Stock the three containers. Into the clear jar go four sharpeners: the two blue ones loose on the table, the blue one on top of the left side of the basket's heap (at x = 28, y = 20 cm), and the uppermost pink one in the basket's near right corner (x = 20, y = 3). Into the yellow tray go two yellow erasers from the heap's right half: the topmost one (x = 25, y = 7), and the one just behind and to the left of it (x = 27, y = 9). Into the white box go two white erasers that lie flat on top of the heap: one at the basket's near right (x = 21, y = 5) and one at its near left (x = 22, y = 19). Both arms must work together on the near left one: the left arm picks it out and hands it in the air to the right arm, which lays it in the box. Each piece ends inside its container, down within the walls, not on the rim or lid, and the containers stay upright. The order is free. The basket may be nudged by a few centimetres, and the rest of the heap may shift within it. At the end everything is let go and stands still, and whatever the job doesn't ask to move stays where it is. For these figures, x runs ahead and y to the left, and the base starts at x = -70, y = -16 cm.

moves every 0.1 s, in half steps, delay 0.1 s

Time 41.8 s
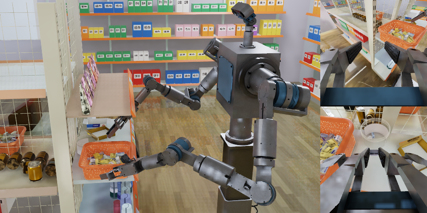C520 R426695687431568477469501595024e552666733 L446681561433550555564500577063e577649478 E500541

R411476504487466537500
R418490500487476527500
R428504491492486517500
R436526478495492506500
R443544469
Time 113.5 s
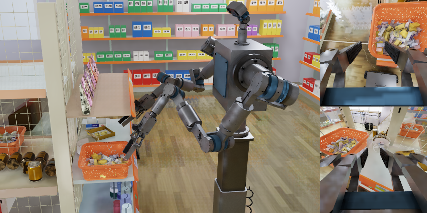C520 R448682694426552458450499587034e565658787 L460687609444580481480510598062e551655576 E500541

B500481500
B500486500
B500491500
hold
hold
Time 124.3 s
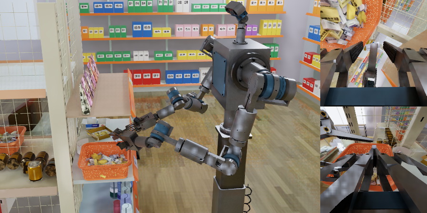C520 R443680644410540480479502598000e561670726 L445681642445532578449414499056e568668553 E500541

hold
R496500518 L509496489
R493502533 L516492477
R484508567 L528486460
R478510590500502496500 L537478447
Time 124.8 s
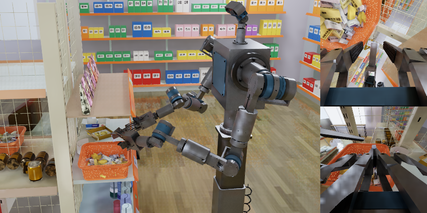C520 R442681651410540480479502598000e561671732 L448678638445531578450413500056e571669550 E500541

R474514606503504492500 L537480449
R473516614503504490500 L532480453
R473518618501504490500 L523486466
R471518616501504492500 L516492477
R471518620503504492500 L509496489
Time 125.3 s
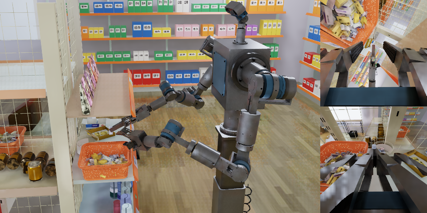C520 R435684680413547483482502598000e559671751 L455673628445531578450413500056e577670543 E500541

R473516618503504490500
R473516616503504490500e502488562
R471516618503504492500e504486563
R471514616501506492500
R473518618501504490500
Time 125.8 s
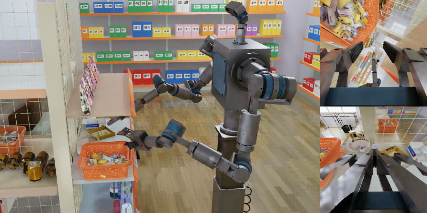C520 R428689711417555488486501599000e558666770 L456673627445531578450414500056e577670542 E500541

R471516618503504492500
R471514618503504492500
R473514614501504490500
R473512614501504492500
R477510596503504494500
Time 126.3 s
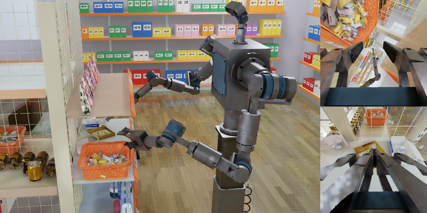C520 R421694742422562491489501599000e558660785 L456673627445531578450414500056e577670542 E500541

R481510577503504494500e496486520
R487506553e497492510
R491504535498502498500
R494502518
R499500506
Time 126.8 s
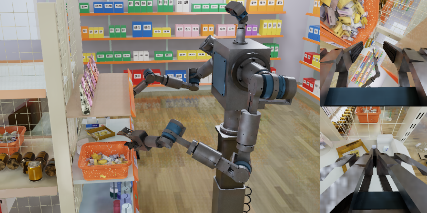C520 R418696755424564493491500600000e557656790 L456673627445531578450414500056e577670542 E500541

hold
hold
hold
hold
hold
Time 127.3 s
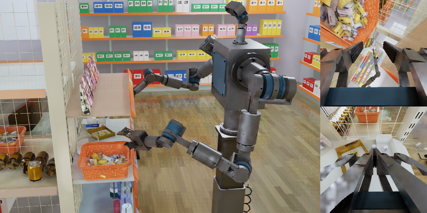C520 R418696755424564493491500600000e557656790 L456673627445531578450414500056e577670542 E500541

hold
hold
hold
hold
hold
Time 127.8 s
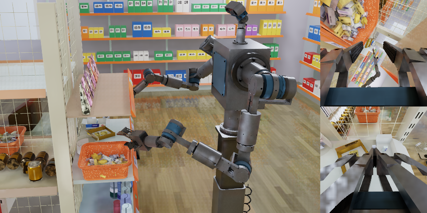C520 R418696755424564493491500600000e557656790 L456673627445531578450414500056e577670542 E500541

hold
hold
hold
hold
hold
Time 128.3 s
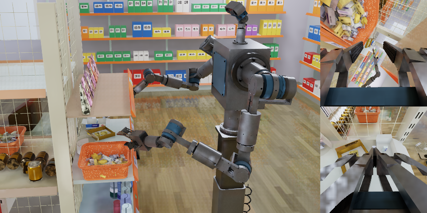C520 R418696755424564493491500600000e557656790 L456673627445531578450414500056e577670542 E500541

hold
hold
hold
hold
hold
hold
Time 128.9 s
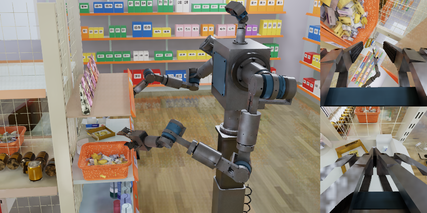C520 R418696755424564493491500600000e557656790 L456673627445531578450414500056e577670542 E500541

hold
hold
R500500500500500500505
R500502500500500500505
hold
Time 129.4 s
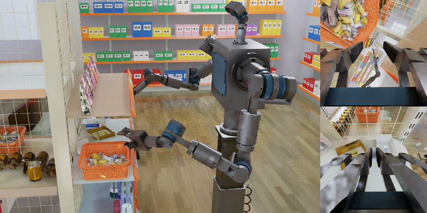C520 R418695755424564493491500600010e557656790 L456673627445531578450414500056e577670542 E500541

R491504513500500498506
R483506529
R472508546
R464512559
R467514557
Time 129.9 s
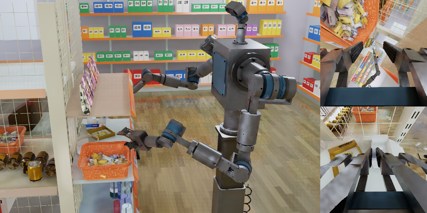C520 R412697764424565493491500600010e555654791 L456673627445531578450414500056e577670542 E500541

R467516553
R477528534
R487538515
R493540505
R496534500
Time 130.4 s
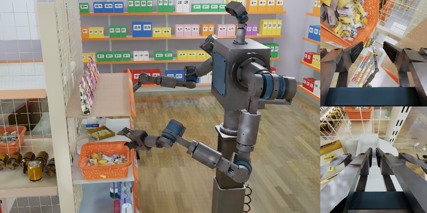C520 R407704773424564494491500600010e553653792 L456673627445531578450414500056e577670542 E500541

R498530498
R500526498
R502516498
R500504498
R500502500502500500514
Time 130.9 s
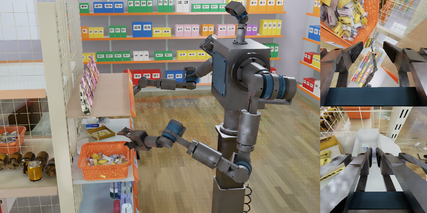C520 R406709773424564493491500600010e553654790 L456673627445531578450414500056e577670542 E500541

R500502500502500500508
R500502500500500500505
hold
hold
hold
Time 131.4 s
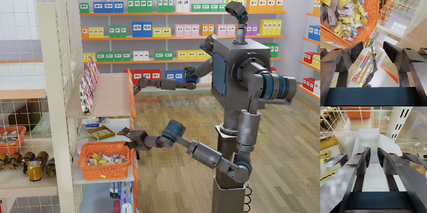C520 R406709773423564494491500600019e553654790 L456673627445531578450414500056e577670542 E500541

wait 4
R509496495500500500486
R515490489498500500486
R514498481500500500489
R509506471
R501510472
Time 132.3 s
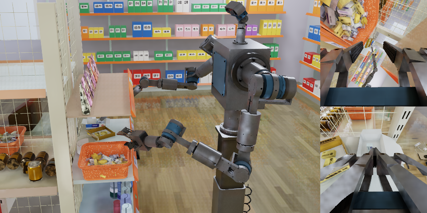C520 R408707769423563494492500600000e554655790 L456673627446531578450414500056e577670542 E500541

R492512477
R483508488
R478506494
R476502498
R478500496498500502500
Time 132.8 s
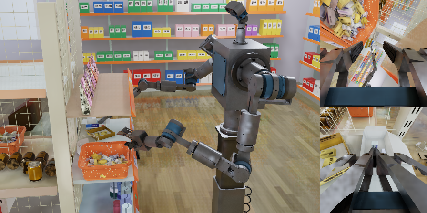C520 R405711766424565494492499600000e551656786 L456673627446531578450414500056e577670542 E500541

R476500496
R476500498500500502500
R478500498
R480500496500498502500
R488498497
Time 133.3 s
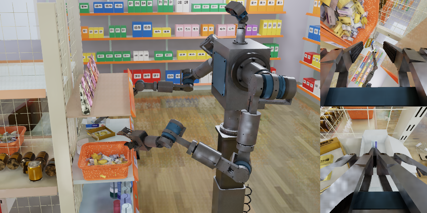C520 R399711766423563493491500600000e547655784 L456673627446531578450414500056e577670542 E500541

R496500500
hold
hold
hold
R510484499500502504500
R520468500499502508500
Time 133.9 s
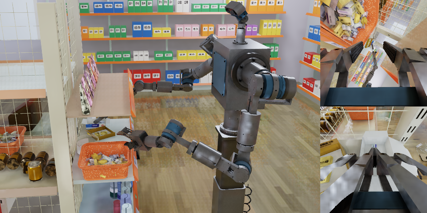C520 R399708764421561492491501600000e548655785 L456673627446531578450414500056e577670542 E500541

R534456501500500504514
R549448509500500500511
R555444511502500498530
R561448512502500496521
R545462508502500496521
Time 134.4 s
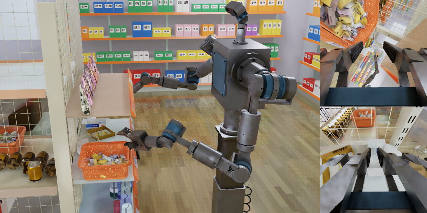C520 R411694765421560492491501600029e556655791 L456673627445531578450414500056e577670542 E500541

R530476505500500498511
R516488503500500498506
R504498502
hold
hold
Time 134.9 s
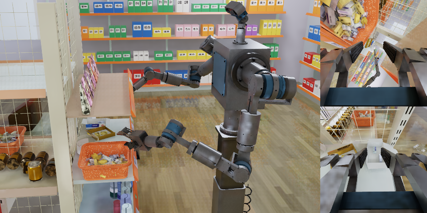C520 R415692767422562493491500600038e559653795 L456673627445531578450414500056e577670542 E500541

hold
hold
hold
hold
hold
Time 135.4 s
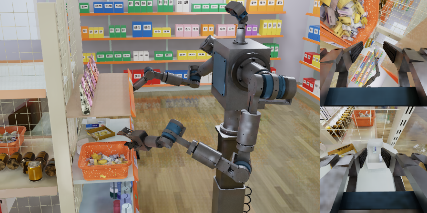C520 R415692767422562493491500600038e559653795 L456673627445531578450414500056e577670542 E500541

hold
hold
hold
hold
hold
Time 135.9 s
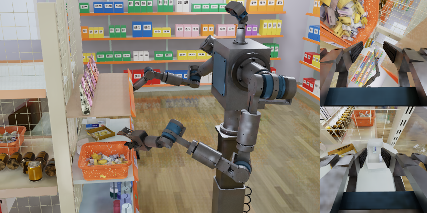C520 R415692767422562493491500600038e559653795 L456673627445531578450414500056e577670542 E500541

hold
